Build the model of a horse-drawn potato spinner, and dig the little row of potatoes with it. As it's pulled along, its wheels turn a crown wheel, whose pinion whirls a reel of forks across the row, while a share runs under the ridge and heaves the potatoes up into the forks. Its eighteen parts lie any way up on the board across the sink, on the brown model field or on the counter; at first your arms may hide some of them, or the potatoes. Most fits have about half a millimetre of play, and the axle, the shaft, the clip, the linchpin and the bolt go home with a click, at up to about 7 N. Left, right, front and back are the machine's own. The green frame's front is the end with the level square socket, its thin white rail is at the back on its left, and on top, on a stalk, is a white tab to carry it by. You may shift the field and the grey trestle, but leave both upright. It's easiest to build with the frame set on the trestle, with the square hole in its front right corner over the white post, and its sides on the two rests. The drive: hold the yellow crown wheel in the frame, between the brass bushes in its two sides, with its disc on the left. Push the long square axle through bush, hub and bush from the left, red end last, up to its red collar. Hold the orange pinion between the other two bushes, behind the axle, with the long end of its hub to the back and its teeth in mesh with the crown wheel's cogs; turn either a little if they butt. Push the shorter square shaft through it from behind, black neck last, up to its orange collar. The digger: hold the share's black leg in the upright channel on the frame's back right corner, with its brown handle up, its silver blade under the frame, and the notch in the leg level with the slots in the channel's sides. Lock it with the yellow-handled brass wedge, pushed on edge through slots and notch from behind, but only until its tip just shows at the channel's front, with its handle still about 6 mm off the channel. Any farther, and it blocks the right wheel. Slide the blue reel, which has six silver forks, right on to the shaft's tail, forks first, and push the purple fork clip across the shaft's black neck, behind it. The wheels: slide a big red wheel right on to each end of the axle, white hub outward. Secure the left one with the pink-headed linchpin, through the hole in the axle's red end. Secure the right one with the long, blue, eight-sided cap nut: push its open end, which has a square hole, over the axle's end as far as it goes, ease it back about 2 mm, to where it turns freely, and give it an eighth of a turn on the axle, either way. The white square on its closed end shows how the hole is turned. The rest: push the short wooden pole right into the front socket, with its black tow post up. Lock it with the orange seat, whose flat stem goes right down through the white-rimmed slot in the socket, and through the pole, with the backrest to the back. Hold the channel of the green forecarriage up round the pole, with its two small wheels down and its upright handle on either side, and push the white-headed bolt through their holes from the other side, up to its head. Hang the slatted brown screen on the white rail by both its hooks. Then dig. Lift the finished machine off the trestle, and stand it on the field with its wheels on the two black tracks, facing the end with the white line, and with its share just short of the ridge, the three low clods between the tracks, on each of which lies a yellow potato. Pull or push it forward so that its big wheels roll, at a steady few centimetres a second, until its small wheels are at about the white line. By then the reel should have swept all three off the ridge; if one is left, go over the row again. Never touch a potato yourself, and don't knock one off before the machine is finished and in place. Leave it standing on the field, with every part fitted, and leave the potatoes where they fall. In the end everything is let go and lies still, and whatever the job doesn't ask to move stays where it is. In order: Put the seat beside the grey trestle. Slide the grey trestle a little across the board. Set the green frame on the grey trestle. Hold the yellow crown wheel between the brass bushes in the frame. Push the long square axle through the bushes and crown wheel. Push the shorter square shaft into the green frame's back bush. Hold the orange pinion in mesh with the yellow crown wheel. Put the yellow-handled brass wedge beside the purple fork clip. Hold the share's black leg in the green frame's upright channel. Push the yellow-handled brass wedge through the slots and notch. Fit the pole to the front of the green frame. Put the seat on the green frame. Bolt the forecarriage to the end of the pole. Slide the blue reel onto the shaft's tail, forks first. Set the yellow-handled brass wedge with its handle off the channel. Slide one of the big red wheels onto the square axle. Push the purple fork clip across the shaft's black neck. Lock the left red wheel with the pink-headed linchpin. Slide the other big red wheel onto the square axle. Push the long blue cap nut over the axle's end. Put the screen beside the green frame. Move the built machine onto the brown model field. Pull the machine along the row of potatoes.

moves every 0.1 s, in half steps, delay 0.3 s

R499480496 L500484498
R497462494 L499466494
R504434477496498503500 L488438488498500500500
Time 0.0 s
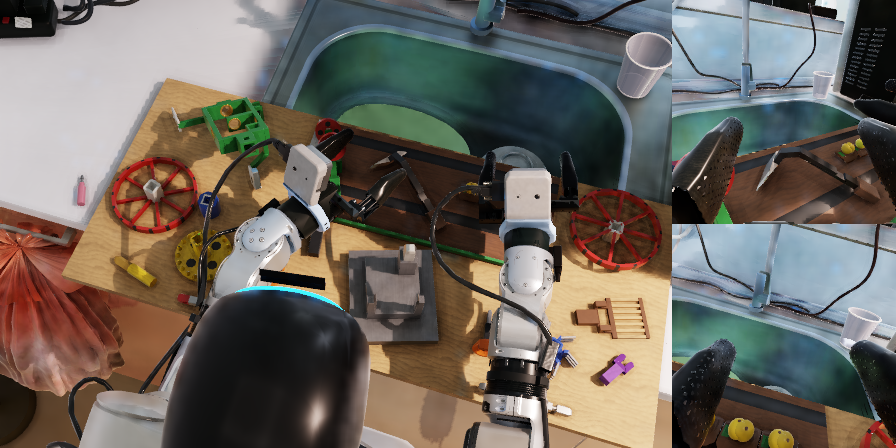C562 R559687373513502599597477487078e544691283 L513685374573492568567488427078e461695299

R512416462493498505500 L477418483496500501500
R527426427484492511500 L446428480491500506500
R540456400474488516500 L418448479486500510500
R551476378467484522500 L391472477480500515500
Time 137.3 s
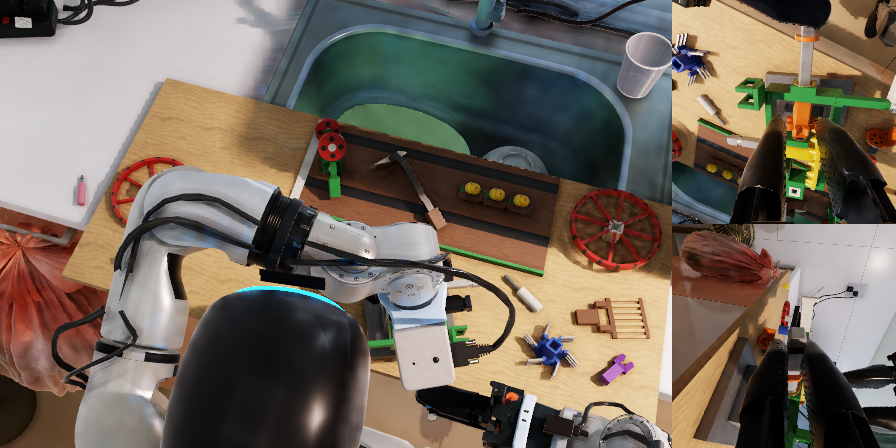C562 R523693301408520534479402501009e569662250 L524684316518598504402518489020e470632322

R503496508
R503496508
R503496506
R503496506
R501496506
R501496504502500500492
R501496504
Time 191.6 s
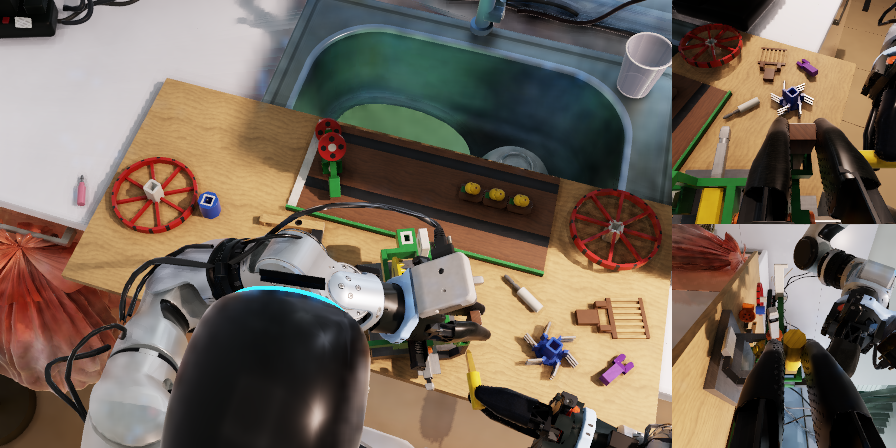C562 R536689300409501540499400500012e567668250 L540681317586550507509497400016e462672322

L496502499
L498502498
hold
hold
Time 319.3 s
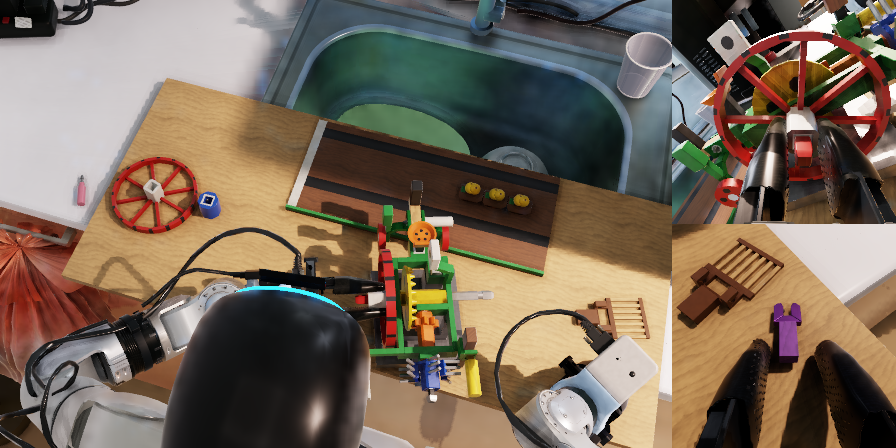C562 R580709310562563548561500421032e558677243 L516693328600501506504556417018e431685301

R497500505502498500489 L502500498545500501490
R497498505502498500489 L499500496545500501490
R496498503502500500489 L500500498545500501490
R496500503 L499500496529502501490
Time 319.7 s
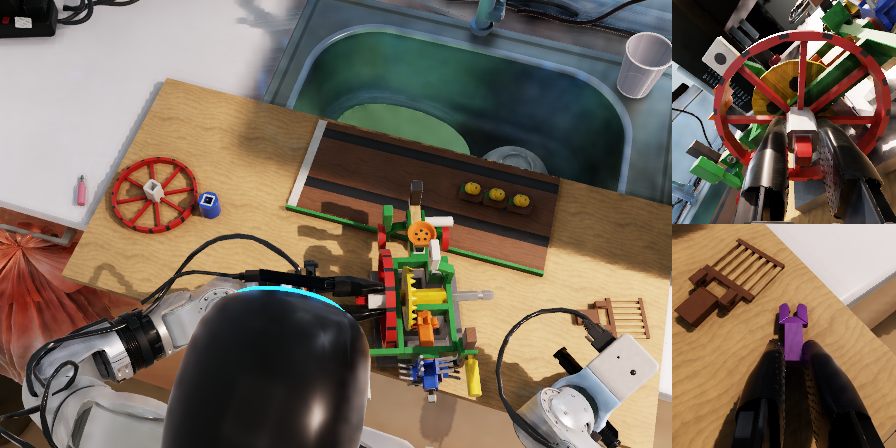C562 R581710311562563548561500421012e558678243 L516692328600501506503573432018e432685301

L501500496512502500490
hold
hold
hold
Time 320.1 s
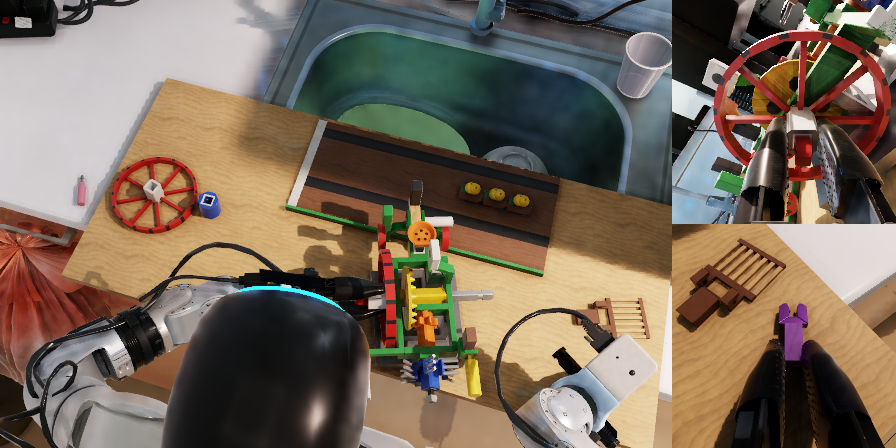C562 R580710311562562548561501421012e557678243 L516692328600500506503586449018e432685301

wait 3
R500488500 L500500498502500500490
R500476500 L502500500506500501490
R504454499500496498490 L502500500510500500490
R506438499499494494490 L500500500512500500490
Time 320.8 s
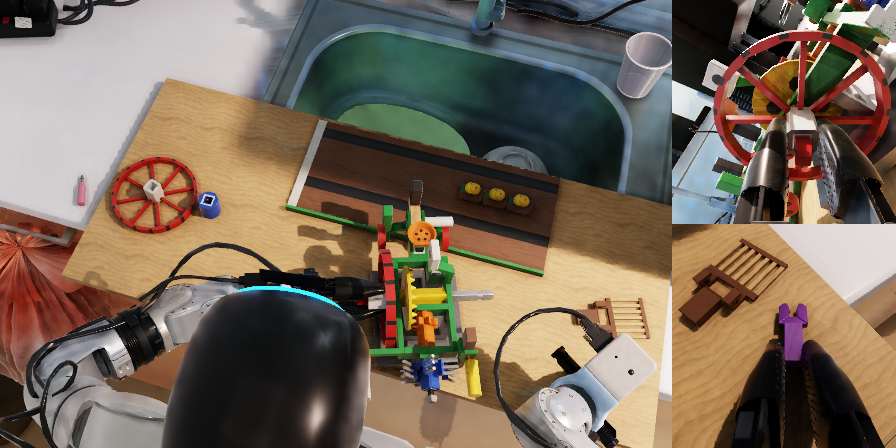C562 R580710311562562549561501421012e558678244 L516692328600500506503587450018e432685302

R514438500499482482490 L502500500512500500490
R520446501501472469490 L502500500512500500490
R533458503501458455490 L502500500508500501490
R540460508505450444490
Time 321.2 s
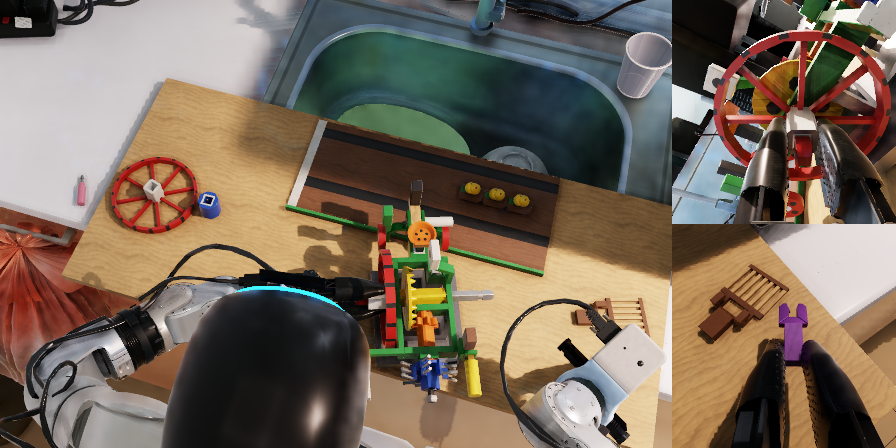C562 R581702311562560551564499423012e560674243 L516692328600500506503589455018e432685302

R544462507504446437490
R546460509505446434490
R544460507505444434490e492472479
R543462505504444437490e496482490
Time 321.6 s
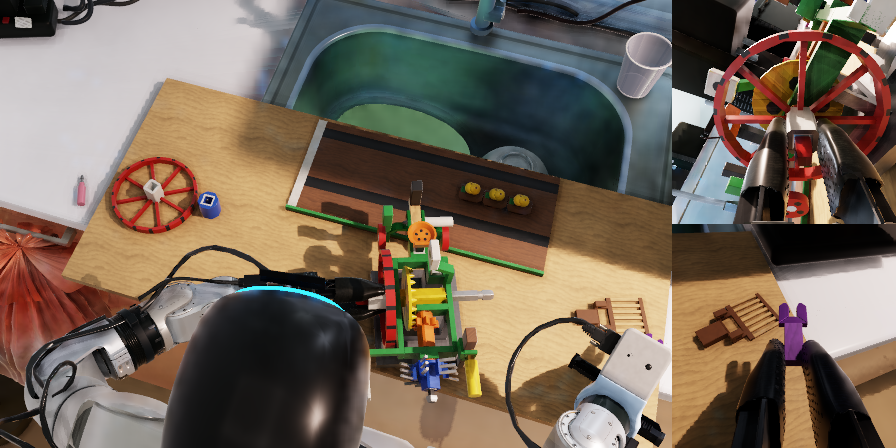C562 R584697311560548564578485439011e560667237 L516692328600500506503591459018e432685302

R541464501502444437490
R540468499502446437490
R534466495501446435490
R526466488500446435490
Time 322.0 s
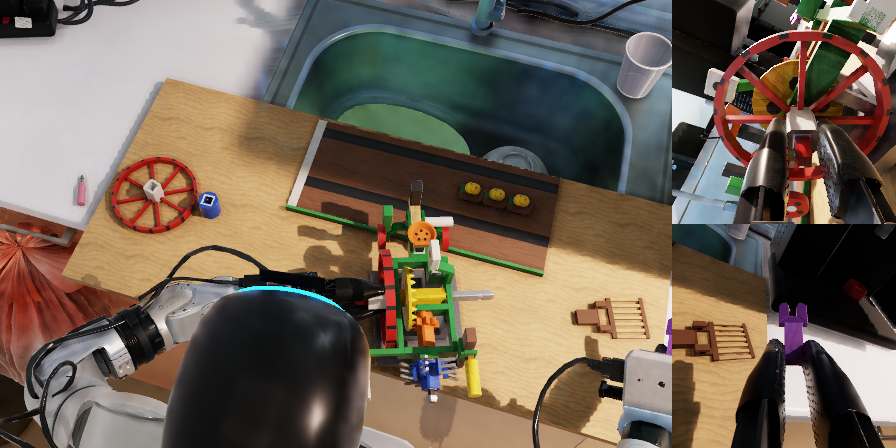C562 R591691312547525584583456466011e558662232 L516692328600500506503591459018e432685302

R500462474496448436490
R476456463494452436490
R452450457493452434490
R440444457495452434490
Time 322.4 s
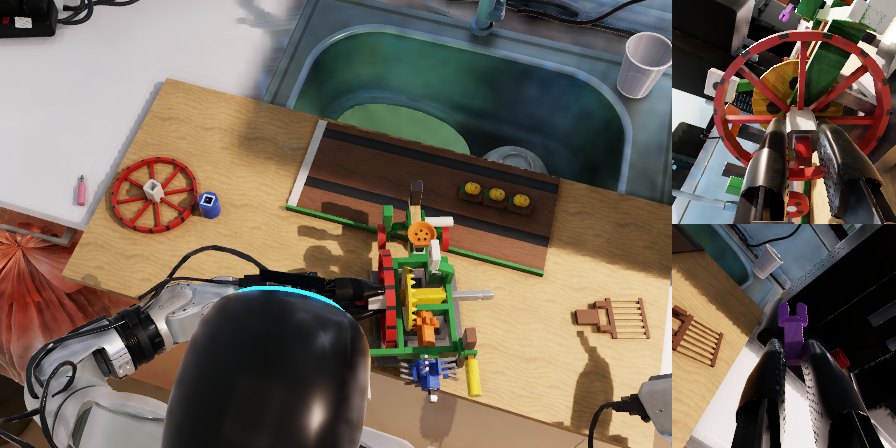C562 R596685313518509598565424496011e560665236 L516692328600500506503591459018e432685302

R436440456495452434490
R434436456495452434490
R432438458497452434490
R430440459497452434490
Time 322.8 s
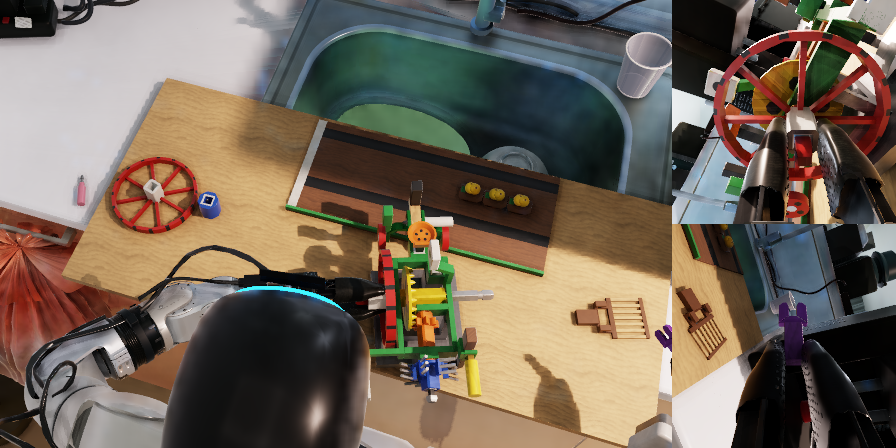C562 R587678306490513599529406516011e561662236 L516692328600500506503591459018e432685302

R428458467493452434490
R423476476490450437490
R416498492486448439490
R411516498482448442490
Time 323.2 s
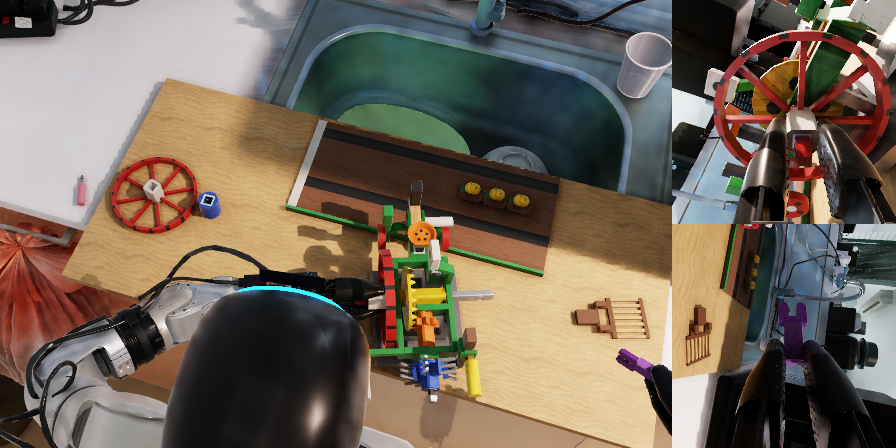C562 R574670299467526591485404522011e561658234 L516692328600500506502591459018e432685302

R408526505480448442490
R408528507479448445490
R409528511479450445490e517444517
R409528511481452448490
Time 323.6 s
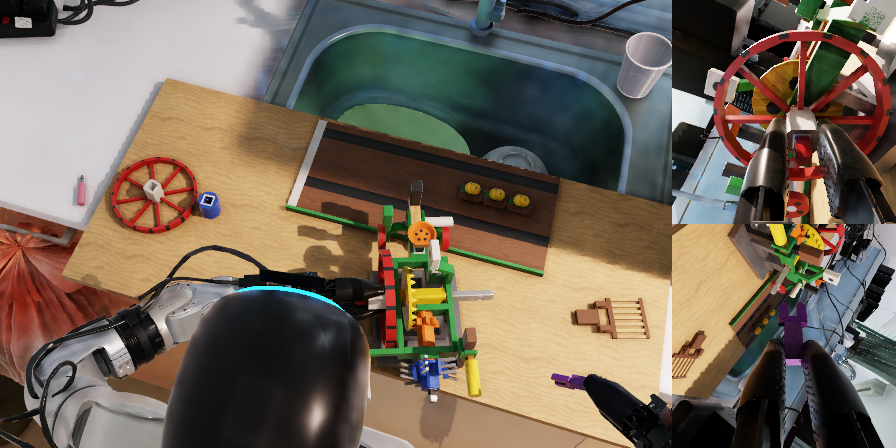C562 R558671297453549573444419518011e561655234 L516692328600500506502591459018e432685302

R420528517487460458490
R431524523493470469490
R448524529495486485490
R460524531
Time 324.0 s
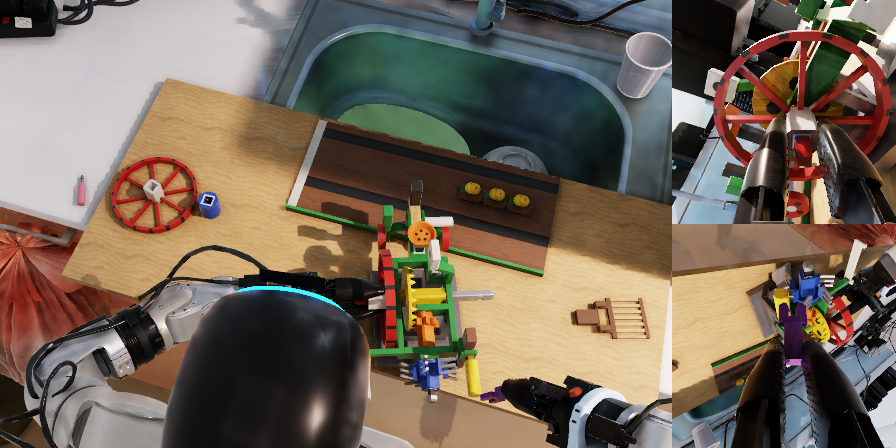C562 R542677298455576547415447504011e565646238 L516692328600500506502591459018e432685302

R482516523500506502490
R496506515501508504490
R504498510501506504490
R503496508499506504490
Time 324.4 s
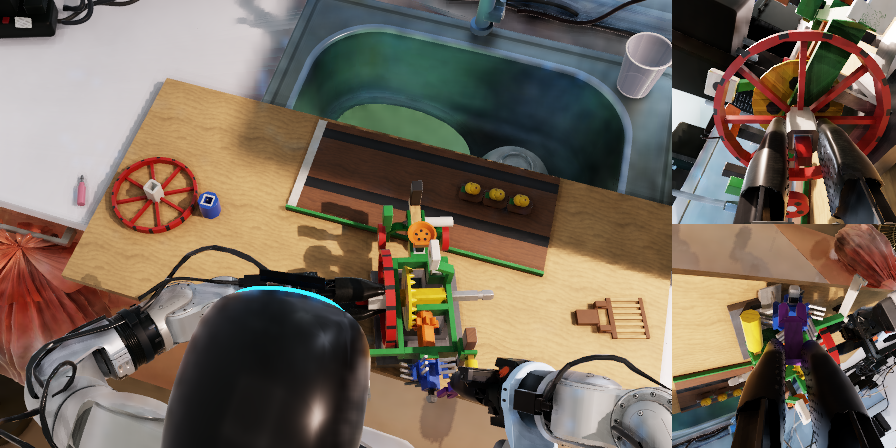C562 R532682302459583538409458494011e568641246 L516692328600500506502591459018e432685302

R503494508501506504490
R503494508501506504490
R503496504499504504490
R503498504
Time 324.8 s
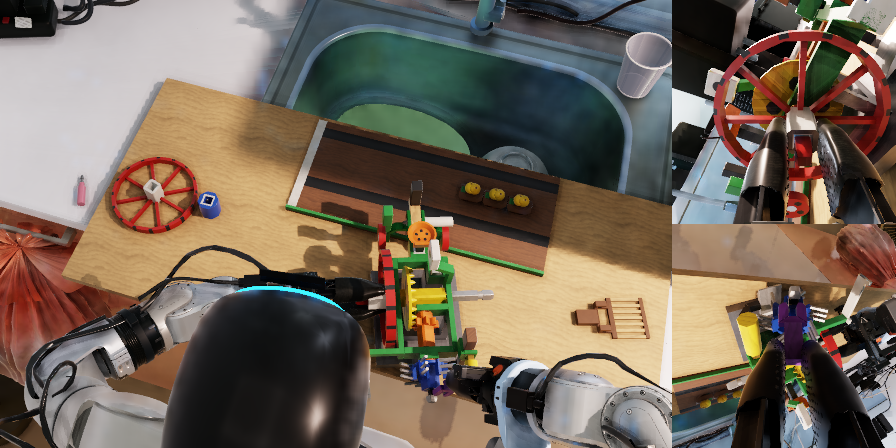C562 R532683302460583539409458494011e568640247 L516692328600500506502591459018e432685302

hold
hold
hold
hold
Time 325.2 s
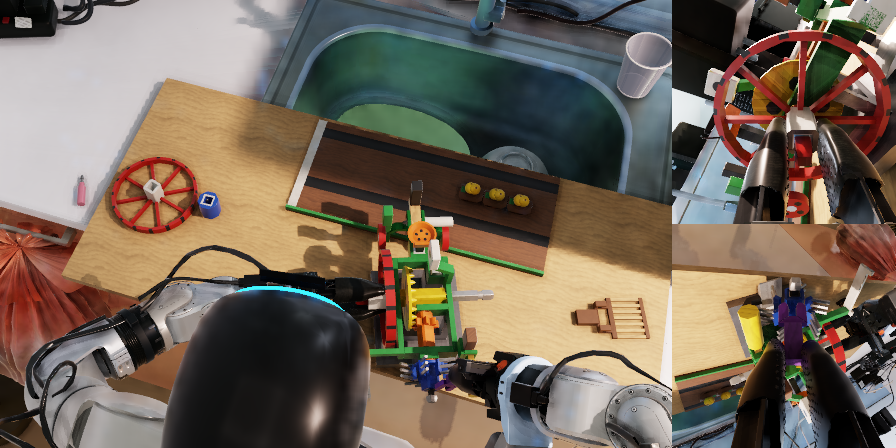C562 R532682303459582540410457497011e568640247 L516692328600500506502591459018e432685302

R496504499502500502490
R491508497505500503490
R494508499
R498506502
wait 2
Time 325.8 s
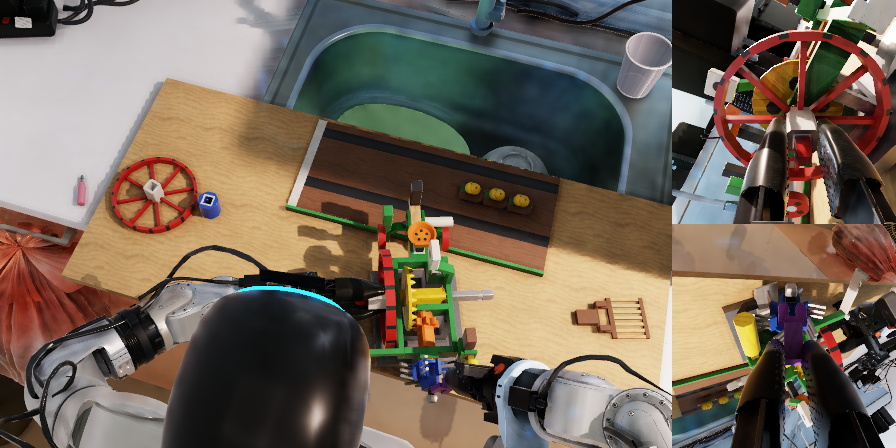C562 R531683303457581540411455496012e568641246 L516692328600500506502591459018e432685302

hold
hold
hold
hold
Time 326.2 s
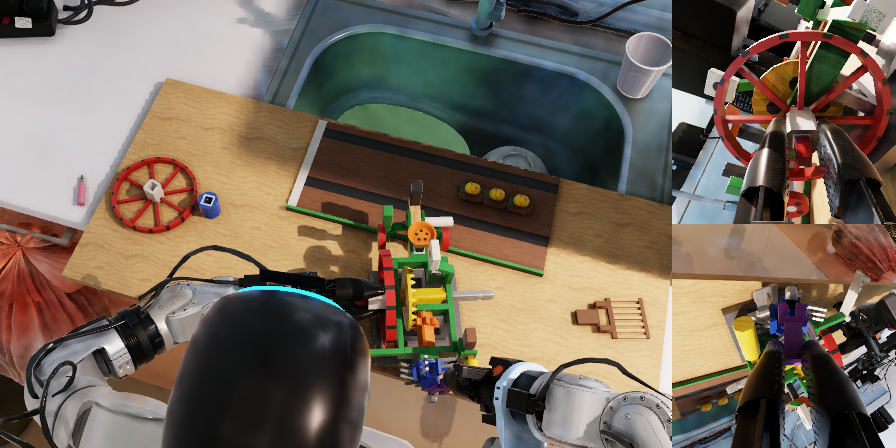C562 R531684303457581540411455496012e568641246 L516692328600500506502591459018e432685302

hold
hold
hold
R500500500
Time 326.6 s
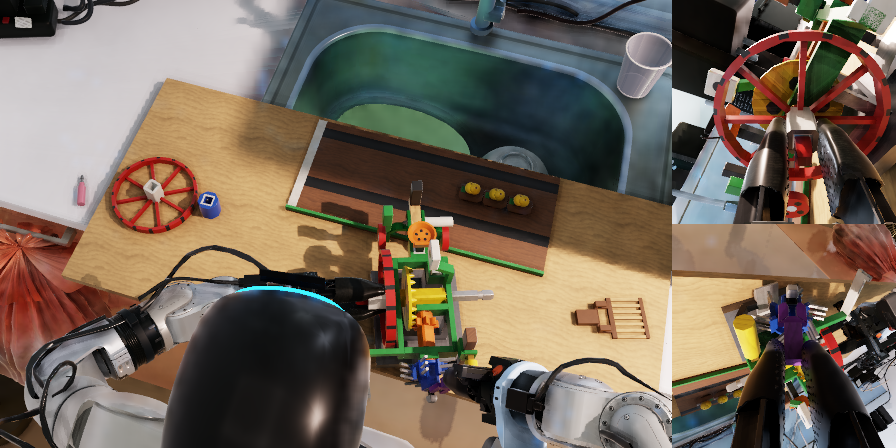C562 R531684303458581541411455496012e568641246 L516692328600500506502591459018e432685302

R498502498
R498504498500500502490
R498504500
R498504500
R496506501498500502490
R496508499
R496508499
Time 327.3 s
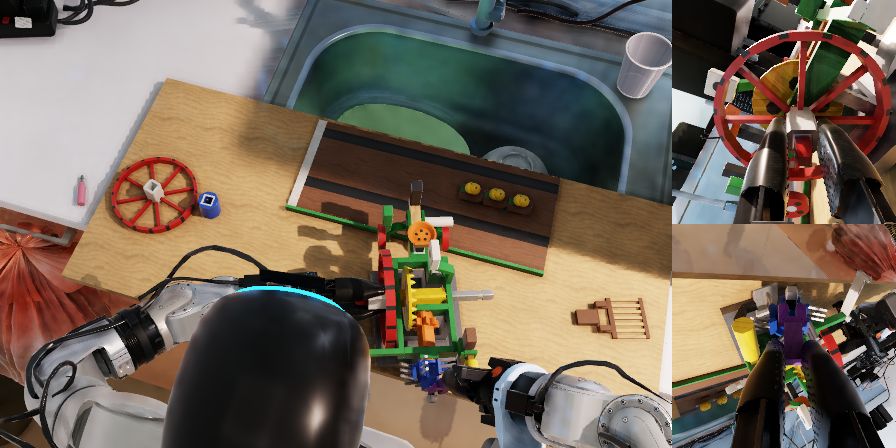C562 R531684303457580541411455496012e568642246 L516692328600500506502591459018e432685302

R496508499
R496506501
R498504500
hold
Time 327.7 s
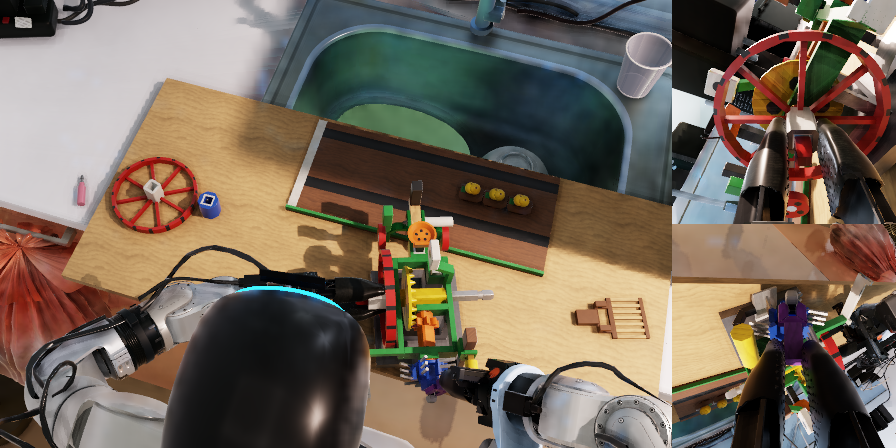C562 R530685303456580541411454496012e568642246 L516692328600500506502591459018e432685302

hold
hold
R496504499
R494510499498500500490
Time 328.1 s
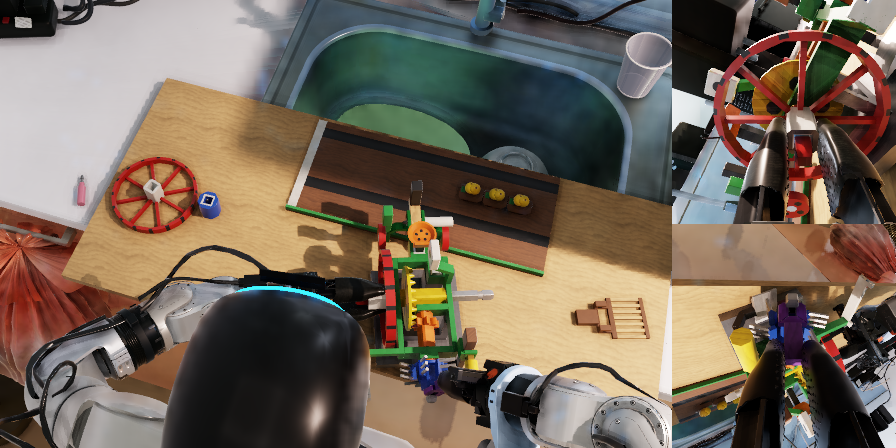C562 R530686303456580541412454496012e568642246 L516692328600500506502591459018e432685302

R493512497496498501490
R493512495
R495506495
R495504495
R495504495
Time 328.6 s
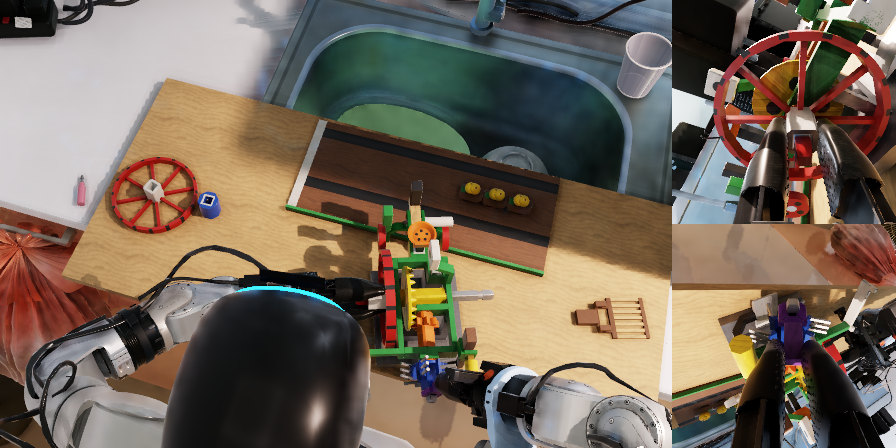C562 R529687303456581540411454496012e569641247 L516692328600500506503591459018e432685302

R495504495
R497502494
R497502494
R497502494
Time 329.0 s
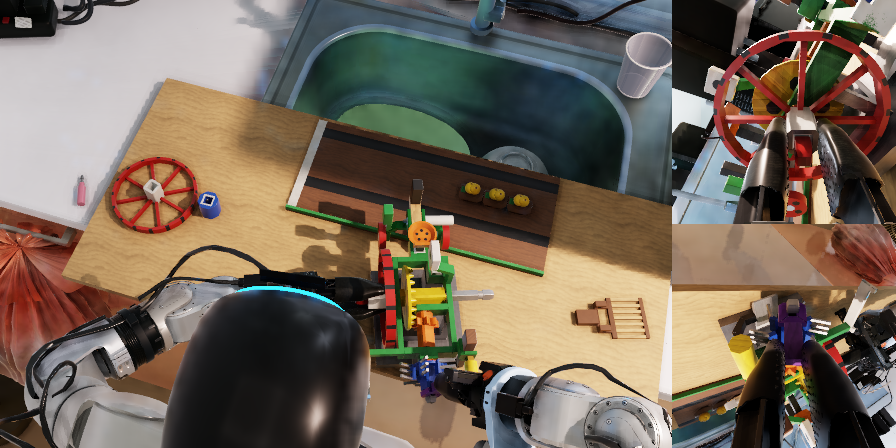C562 R529688303457581540411454496012e569641247 L516692328600500506503591459018e432685302

R497502494
R498500498
R500500500500500500490
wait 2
R498502500
hold
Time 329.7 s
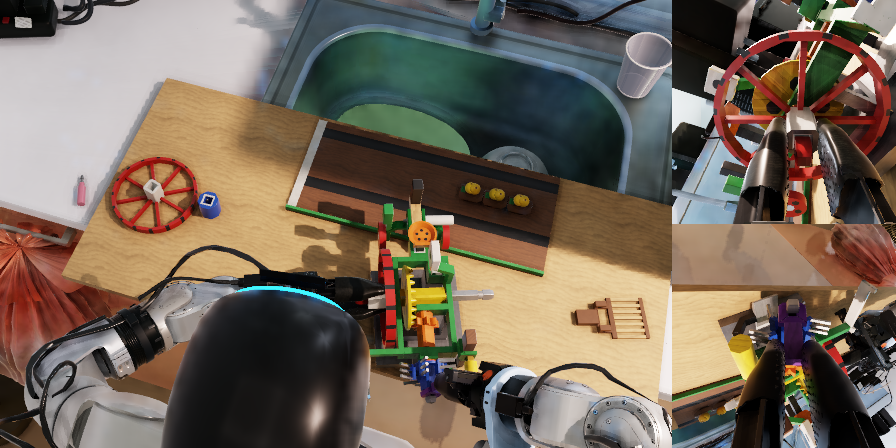C562 R529688303457581540411454496012e569641247 L516692328600500506503591459018e432685302

hold
R498502498
R499500496
R499500496
R499500496
R497502496
R497504496
R495504497
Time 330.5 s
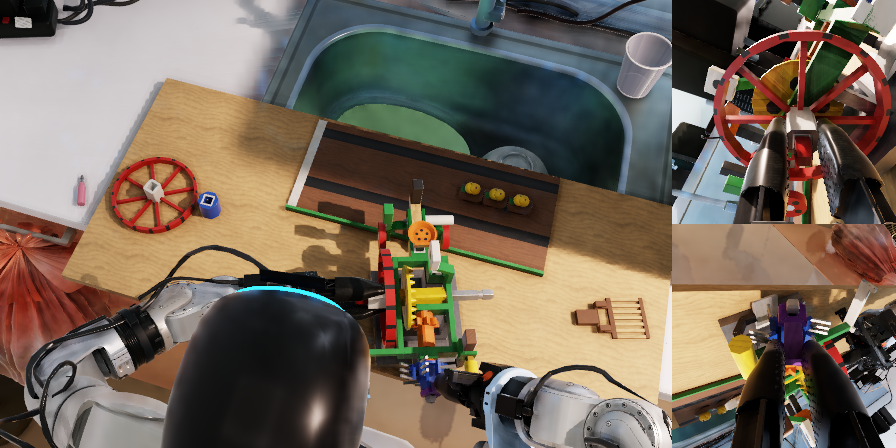C562 R529688303457580541411454497012e568642246 L516692328600500506503591459018e432685302

R500500500
hold
R500498498
hold
hold
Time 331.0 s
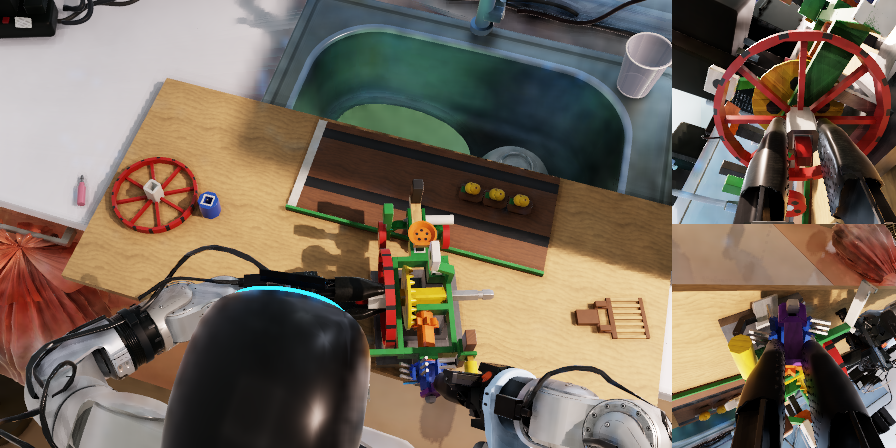C562 R529688303457580541411454496012e568642246 L516692328600500506503591459018e432685302

hold
hold
hold
R497502494
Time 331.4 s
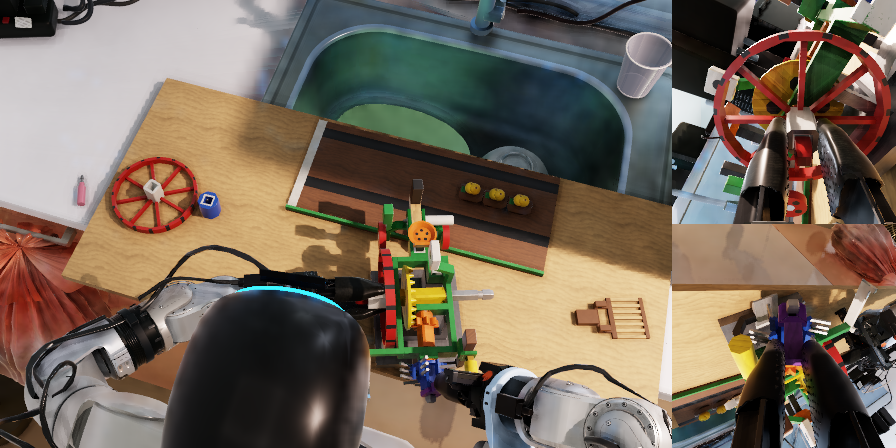C562 R529688303457580541411454496012e568642246 L516692328600500506503591459018e432685302

R496504490496498501490
R496504490
R496504490
R497504492
R497504492
R497504492
R497504492
R497504492
R497504494
R496506490496496499490
R494510487494496499490
R494508487496496499490
R494508489496496501490
R496506488496496501490
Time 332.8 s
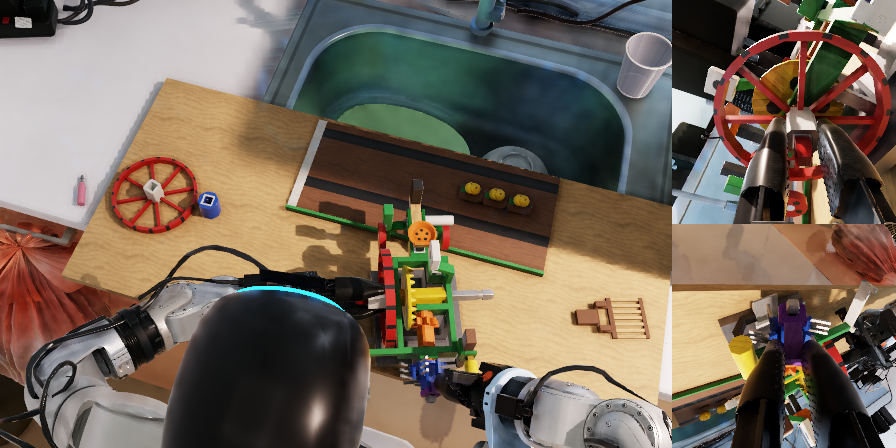C562 R529688303457580541411454497012e568642246 L516692328600500506503591459018e432685302

R496506488494496501490
R496506488494496501490
R494506489494496501490
R494506489494496501490
